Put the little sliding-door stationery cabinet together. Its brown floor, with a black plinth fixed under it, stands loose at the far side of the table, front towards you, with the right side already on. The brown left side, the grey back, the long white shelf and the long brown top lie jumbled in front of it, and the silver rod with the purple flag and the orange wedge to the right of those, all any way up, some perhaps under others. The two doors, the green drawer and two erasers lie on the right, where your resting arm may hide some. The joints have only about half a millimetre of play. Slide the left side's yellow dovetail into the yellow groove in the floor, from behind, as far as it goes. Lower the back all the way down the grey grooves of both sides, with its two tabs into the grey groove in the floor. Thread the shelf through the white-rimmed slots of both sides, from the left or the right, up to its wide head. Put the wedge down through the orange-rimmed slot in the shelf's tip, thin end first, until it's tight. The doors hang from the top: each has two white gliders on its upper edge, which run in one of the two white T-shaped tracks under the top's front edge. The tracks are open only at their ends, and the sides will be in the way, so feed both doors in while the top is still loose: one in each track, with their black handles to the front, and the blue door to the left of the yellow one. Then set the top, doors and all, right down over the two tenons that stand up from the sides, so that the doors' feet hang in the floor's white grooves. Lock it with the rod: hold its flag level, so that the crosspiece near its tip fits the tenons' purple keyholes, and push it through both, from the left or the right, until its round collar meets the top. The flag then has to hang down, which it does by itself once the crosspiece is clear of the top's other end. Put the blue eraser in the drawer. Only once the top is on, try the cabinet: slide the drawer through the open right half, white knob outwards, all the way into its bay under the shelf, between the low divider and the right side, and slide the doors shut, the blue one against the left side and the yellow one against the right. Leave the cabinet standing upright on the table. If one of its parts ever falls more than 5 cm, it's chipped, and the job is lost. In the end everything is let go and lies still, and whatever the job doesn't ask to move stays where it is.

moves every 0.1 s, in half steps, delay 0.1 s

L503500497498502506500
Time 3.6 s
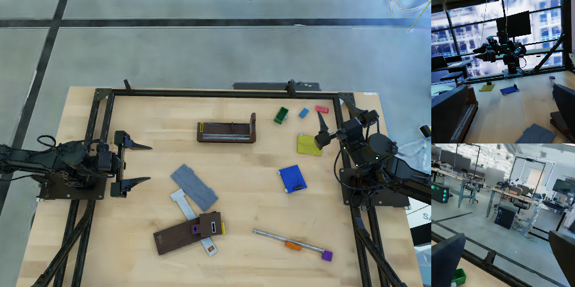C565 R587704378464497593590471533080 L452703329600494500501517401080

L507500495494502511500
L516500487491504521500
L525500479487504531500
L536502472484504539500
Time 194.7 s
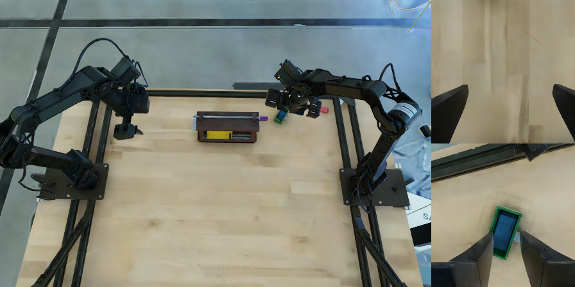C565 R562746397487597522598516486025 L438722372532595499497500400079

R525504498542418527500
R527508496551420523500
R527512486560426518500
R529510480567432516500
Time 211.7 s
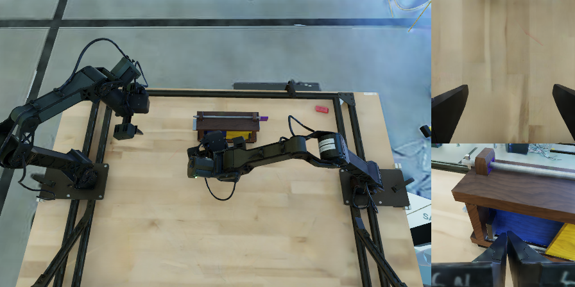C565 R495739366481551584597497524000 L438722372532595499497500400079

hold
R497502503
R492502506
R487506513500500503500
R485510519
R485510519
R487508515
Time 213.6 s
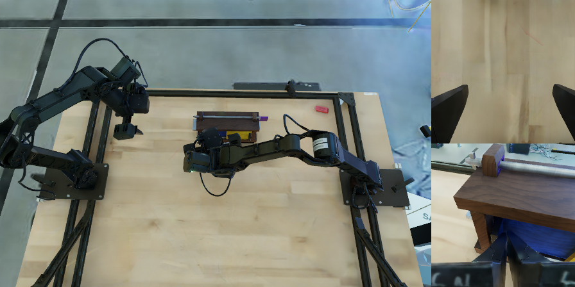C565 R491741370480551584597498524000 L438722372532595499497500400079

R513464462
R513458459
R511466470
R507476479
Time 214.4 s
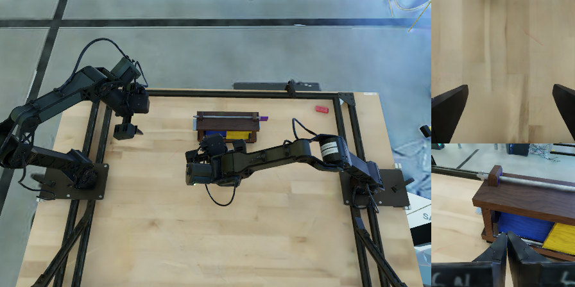C565 R494731360480551584597498524000 L438722372532595499497500400079

hold
R501494496500500500540
R504488493500500500540
R505480481500500500540
R508472475500500500530
R508476478500500500517
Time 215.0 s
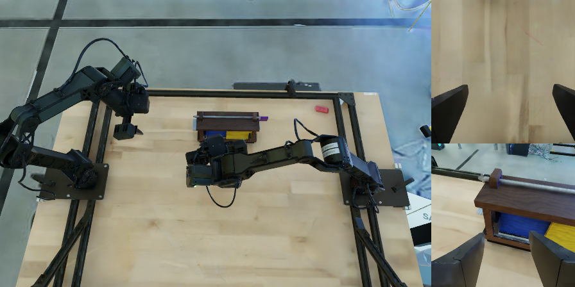C565 R495729358480551584597498524047 L438722372532595499497500400079

R504482485500500500507
R502492494
R500496497
hold
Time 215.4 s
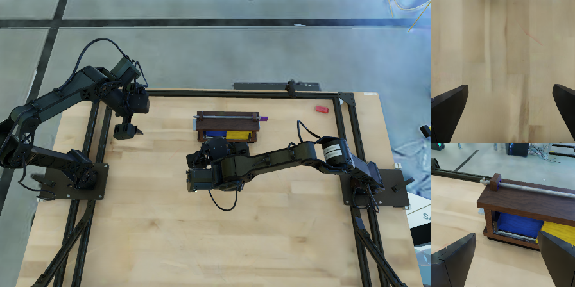C565 R496726355481551584597497524059 L438722372532595499497500400079

hold
hold
hold
hold
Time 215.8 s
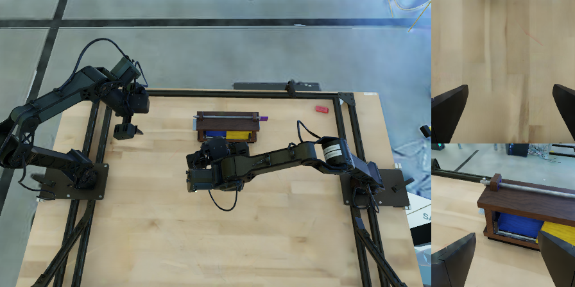C565 R495725355480551584597498524059 L438722372532595499497500400079

hold
hold
hold
hold
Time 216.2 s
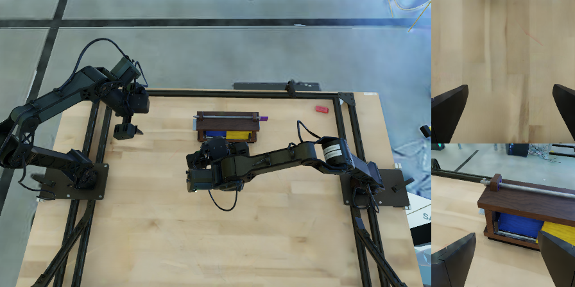C565 R495725355480551584597498524059 L438722372532595499497500400079

hold
hold
hold
hold
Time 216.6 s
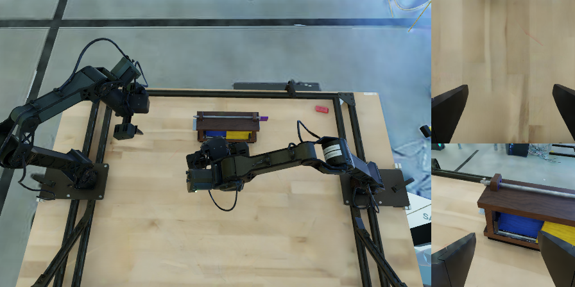C565 R495725355480551584597498524059 L438722372532595499497500400079

done
